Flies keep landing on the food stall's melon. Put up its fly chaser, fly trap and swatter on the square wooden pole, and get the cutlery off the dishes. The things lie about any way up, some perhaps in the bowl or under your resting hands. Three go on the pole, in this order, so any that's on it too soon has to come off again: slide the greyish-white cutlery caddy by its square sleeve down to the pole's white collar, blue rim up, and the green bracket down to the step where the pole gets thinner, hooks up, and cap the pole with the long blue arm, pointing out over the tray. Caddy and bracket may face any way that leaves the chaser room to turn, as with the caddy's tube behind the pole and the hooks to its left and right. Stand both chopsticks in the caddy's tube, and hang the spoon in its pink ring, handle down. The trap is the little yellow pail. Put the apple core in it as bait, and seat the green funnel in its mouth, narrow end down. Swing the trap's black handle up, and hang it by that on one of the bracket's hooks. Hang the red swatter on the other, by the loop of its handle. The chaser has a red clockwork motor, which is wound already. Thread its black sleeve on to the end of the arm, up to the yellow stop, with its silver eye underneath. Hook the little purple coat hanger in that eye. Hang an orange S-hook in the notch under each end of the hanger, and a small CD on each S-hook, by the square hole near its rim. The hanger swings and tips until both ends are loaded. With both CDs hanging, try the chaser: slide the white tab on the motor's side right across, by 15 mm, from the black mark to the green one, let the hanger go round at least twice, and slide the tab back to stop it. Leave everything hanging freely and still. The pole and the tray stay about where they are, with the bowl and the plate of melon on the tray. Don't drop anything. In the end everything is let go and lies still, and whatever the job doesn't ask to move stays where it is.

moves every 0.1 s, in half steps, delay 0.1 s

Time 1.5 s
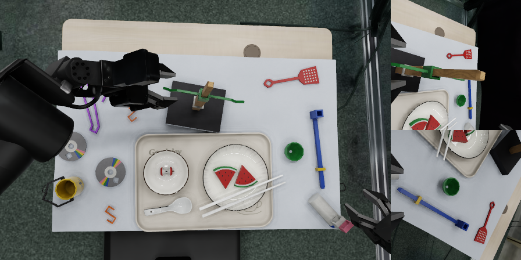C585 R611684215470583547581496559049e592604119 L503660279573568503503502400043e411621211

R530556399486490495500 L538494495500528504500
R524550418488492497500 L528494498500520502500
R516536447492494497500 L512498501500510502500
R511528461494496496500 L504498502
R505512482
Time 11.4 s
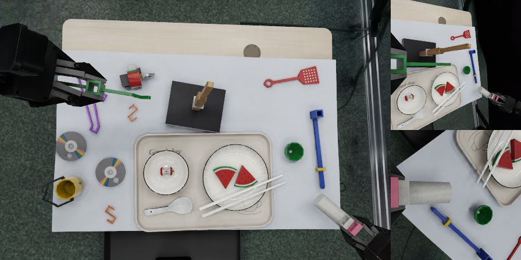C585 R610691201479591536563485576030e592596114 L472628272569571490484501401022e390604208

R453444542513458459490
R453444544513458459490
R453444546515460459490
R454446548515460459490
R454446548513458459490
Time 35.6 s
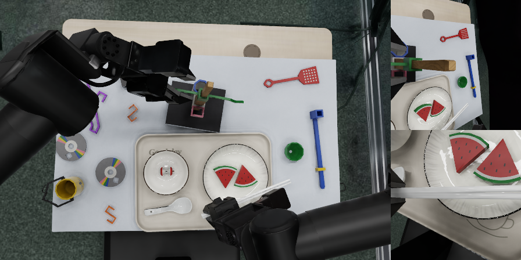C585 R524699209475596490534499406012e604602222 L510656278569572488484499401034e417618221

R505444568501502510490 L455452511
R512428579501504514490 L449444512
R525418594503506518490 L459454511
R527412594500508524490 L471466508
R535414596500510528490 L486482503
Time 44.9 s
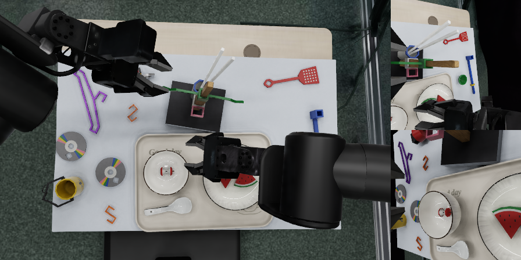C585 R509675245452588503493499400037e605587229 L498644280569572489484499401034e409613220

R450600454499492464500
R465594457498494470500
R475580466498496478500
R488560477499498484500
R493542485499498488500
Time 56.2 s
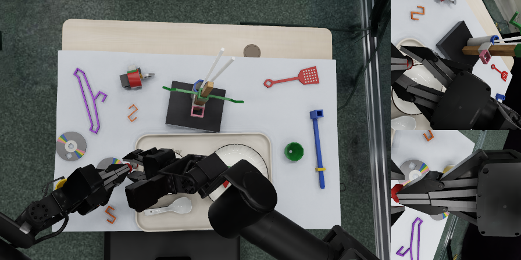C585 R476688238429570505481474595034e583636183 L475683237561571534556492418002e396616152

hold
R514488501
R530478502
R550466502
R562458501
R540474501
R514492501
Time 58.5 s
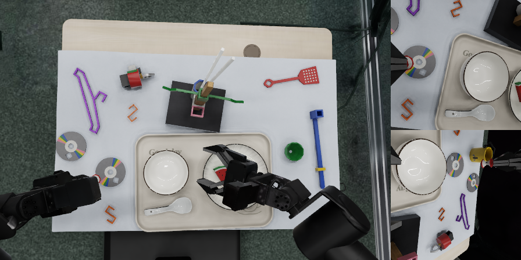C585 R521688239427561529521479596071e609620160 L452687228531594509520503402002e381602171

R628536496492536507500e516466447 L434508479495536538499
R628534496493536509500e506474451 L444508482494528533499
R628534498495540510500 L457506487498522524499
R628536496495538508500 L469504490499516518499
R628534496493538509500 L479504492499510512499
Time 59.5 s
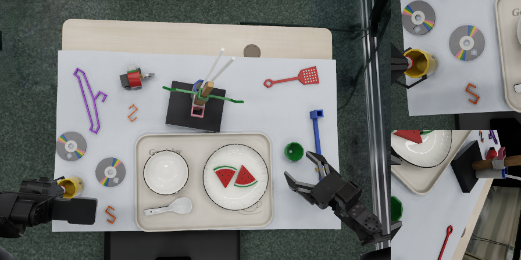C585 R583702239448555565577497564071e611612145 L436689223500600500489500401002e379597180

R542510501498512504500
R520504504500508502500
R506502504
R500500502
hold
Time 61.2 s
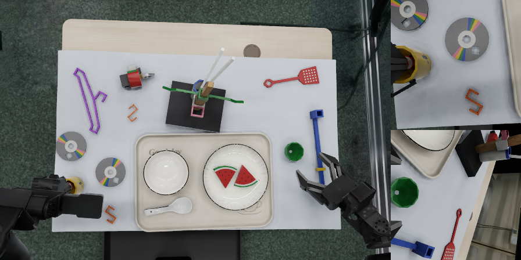C585 R590704239452554569582499558071e608614144 L436701223500600501488501401002e382604179

L500516498
L500514498
L498508498
hold
hold
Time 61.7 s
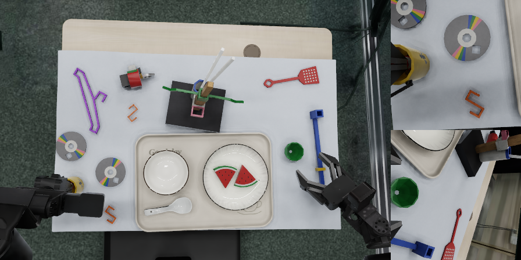C585 R590704239452554569582499558071e608614144 L436704223500600501488501401002e383605179

hold
L500502498498502500514
L500500498500502500507
hold
hold
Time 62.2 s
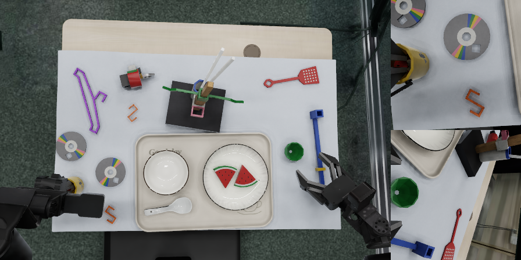C585 R590704239452554569582499558071e608614144 L436704223500600501488501401008e383605179

hold
hold
hold
L500482500
L500462500
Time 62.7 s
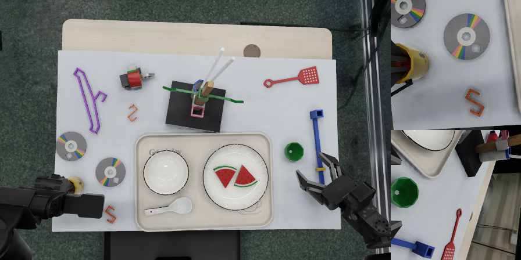C585 R590704239452554569582499558071e608614144 L436704223500600501487501401007e383605179

L492444501501494492540
L484436497503488482540
L469458492504484474540
L476482496504488480540
L461490493504482476538
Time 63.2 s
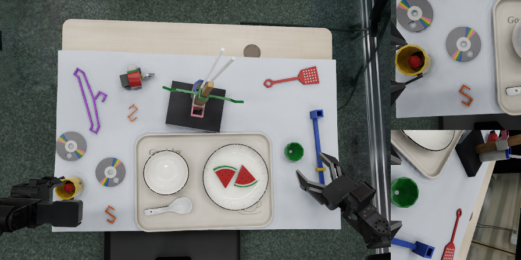C585 R590704239452554569582499558071e608614144 L433692221515599503497504400056e375585179

L461492485505474460524
L433494483505470460509
L436500473503470458500
L436502471503468458500
L436502471503468458500
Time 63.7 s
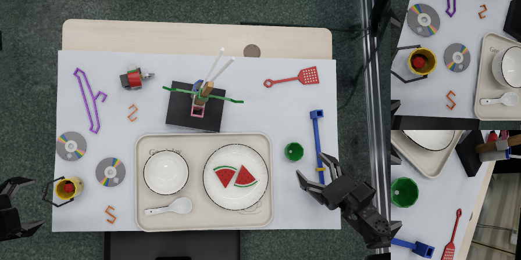C585 R590704239452554569582499558071e608614144 L424689219550585517523506403086e372566184

L442502472505468456500
L460506481502482476500
L483510487
hold
hold
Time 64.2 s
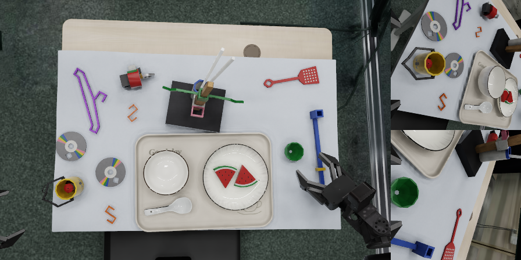C585 R590704239452554569582499558071e608614144 L415689214565571528539500408086e372573179

hold
R484516521500504500500
R469532542500510502500
R469526536500508502500
R480518526
R486518523498502500500
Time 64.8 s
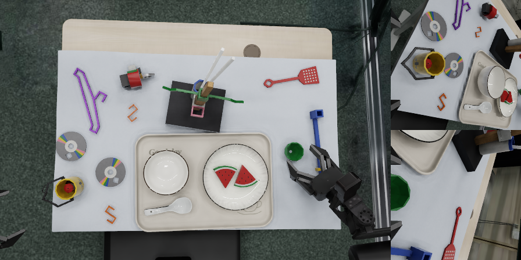C585 R586708245455554571584500553071e605619147 L415689214565571528539500408086e372574179

R487514517
R493506509
R498502500500500500460
R498502498500500500460
R498502498500500500460
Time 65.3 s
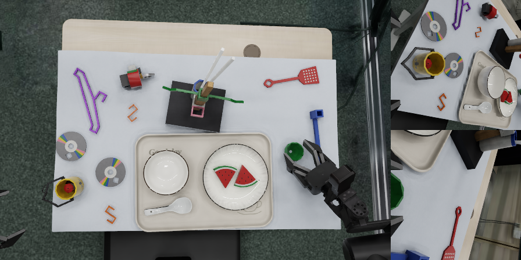C585 R584711249456554572585500553056e603621150 L415689214565571528539500408086e372574179

R498502498500500500460
R498502498500500500460
R500502498498500500460
R500488498
R500476498
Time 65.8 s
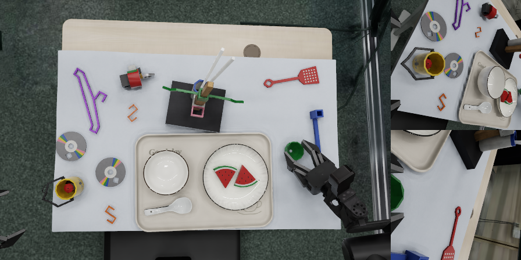C585 R584710249456554572585500552052e603621149 L415689214565571528539500408086e372574179

R500450498
R500432496
R500454496
R500486494
R500502494
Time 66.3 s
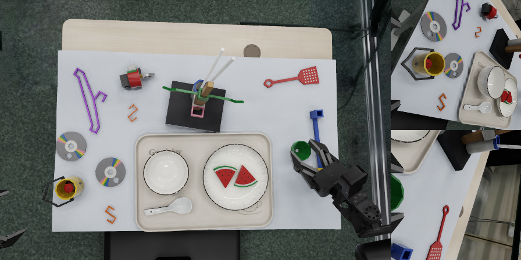C585 R584700249456554572585500553052e608614145 L415689214565571528539500408086e372574179

hold
hold
R489486493494496502490
R477472488486492507490
R457448483479486510490
R440434477473484510490
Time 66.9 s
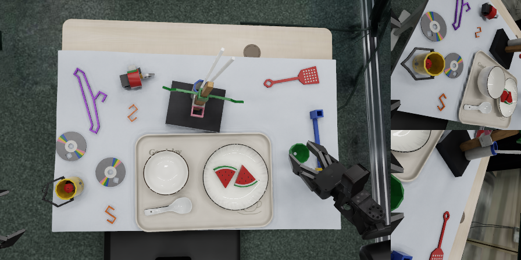C585 R581696247452558566583507555052e612610145 L415689214565571528539500408086e372574179

R422422478471482510490
R414420477469482510490
R405420485473484508490
R401424492476488506490e515500535
R392430500482490503490e499528542
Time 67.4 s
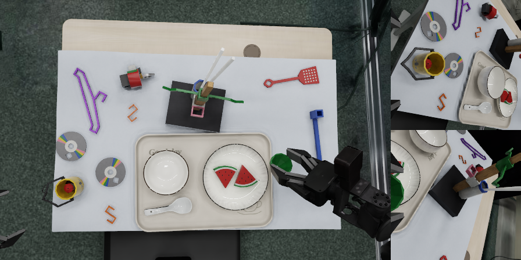C585 R560678241440569541575530559052e622600150 L415689214565571528539500408086e372574179

R389434513488492501490
R383446515492494499490
R383452521496494496490
R379462521500496494490
R380470527505496492490e402602578
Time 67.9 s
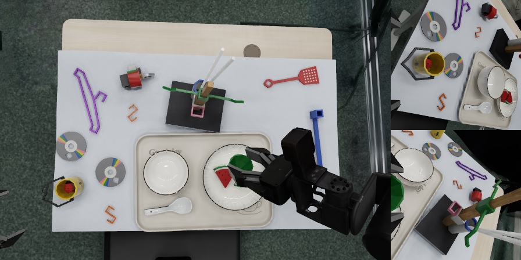C585 R533666243442575530574535558052e614614165 L415689214565571528539500408086e372574179

R371480524508494493490
R369488524510496493490
R367502514509494491490
R362510511511490491490e415528571
R364520502514488493490e439512567
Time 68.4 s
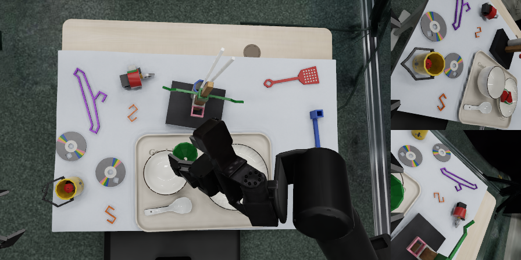C585 R502665249449579535576523561052e587634182 L415689214565571528539500408086e372574179

R369530496515484493490
R370536482516480497490
R374538476516476499490
R381544463516472501490
R385546459517470507490
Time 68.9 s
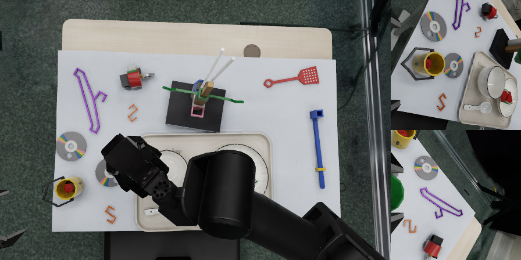C585 R469674247446575539566509574052e572636195 L415689214565571528539500408086e372574179

R394550448517464509490
R399552442515462511490
R409550435513460515490
R418548430513458517490
R437542439511464515490
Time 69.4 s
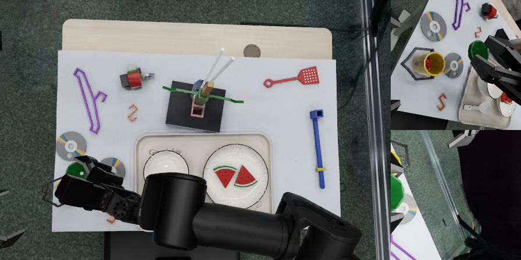C585 R442685234426561528538504592052e565635201 L415689214565571528539500408086e372574179

R452534448507470514490
R469524464505478508490
R480518475504486506490
R487508487502492504490
R497506492
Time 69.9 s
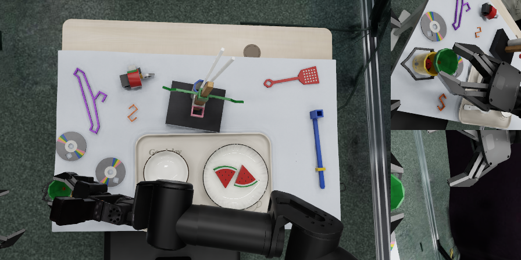C585 R432690224416551515518501598052e560634203 L415689214565571528539500408086e372574179

hold
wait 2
R500512498500500498490
R500524498500500496490
R500526498502498496490
R500516496
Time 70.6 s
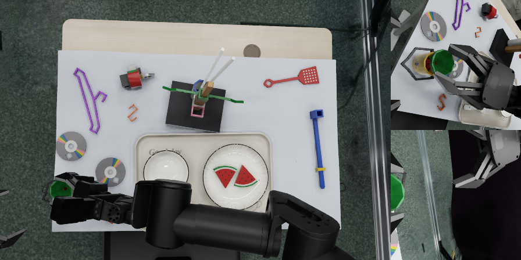C585 R432694224416553514517500599052e559634203 L415689214565571528539500408086e372574179

R500514498500500498490
R500514498
R500514496
R500512496500498498490
R500510496
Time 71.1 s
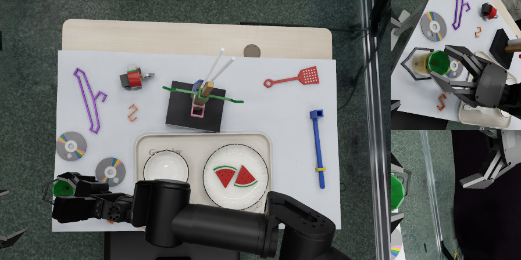C585 R432698224417554514517500599052e557635202 L415689214565571528539500408086e372574179

R500512498
R500508500
R500504498
R500504496
R500504498
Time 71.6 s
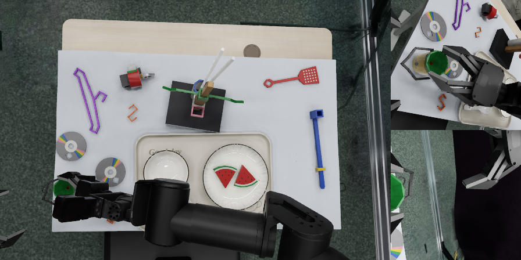C585 R432699224417554514516500599052e556634202 L415689214565571528539500408086e372574179

R502504498
R502502498
hold
hold
R502502498
R502502498
R502502498
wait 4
R500502500500500500514
R500502500500500500513
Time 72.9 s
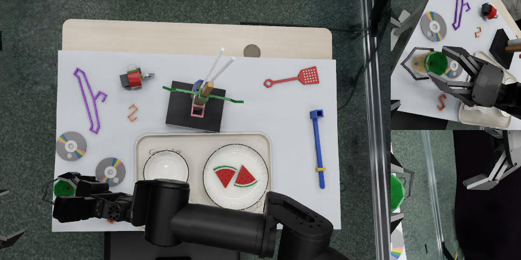C585 R432699224417555513516500599052e556635202 L415689214565571528539500408086e372574179

R500500500500500500511
hold
hold
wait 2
R516490497
R532478496
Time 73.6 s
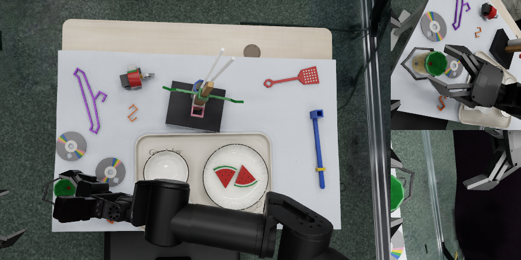C585 R433699223417555513516500599064e558634202 L415689214565571528539500408086e372574179

R552466494
R564452495
R542468499
R510486503
R498496502
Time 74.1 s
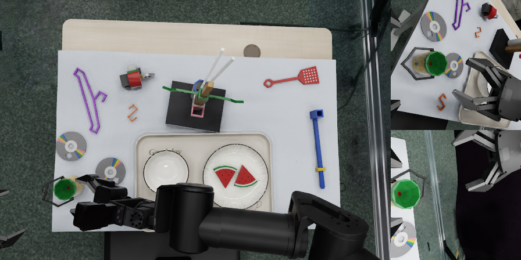C585 R444692221417555513516500599064e570634203 L415689214565571528539500408086e372574179

R498498504
R498498504
R498498504
R498498504
R498498504
R498498504
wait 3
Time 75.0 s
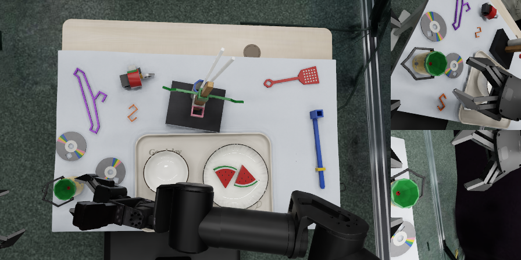C585 R444692222417555513516500599064e570633203 L415689214565571528539500408086e372574179

hold
R522502496500496498500
R546506492500494498500
R582508492500490494488
R601504488499488492488
R616498491501488492492
R623494487499486492500
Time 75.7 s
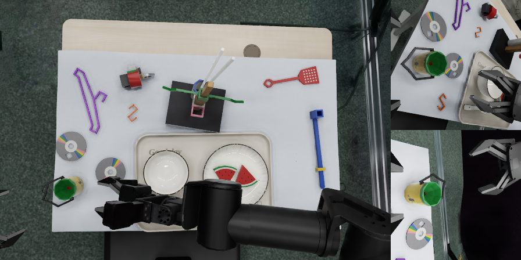C585 R461692220419558507509500600053e585628204 L415689214565571528539500408086e372574179

R628492490501486492500e601452478
R626492492501486492500e596448471
R625498488499488492500
R625502488499486492500
R623522483499484490500
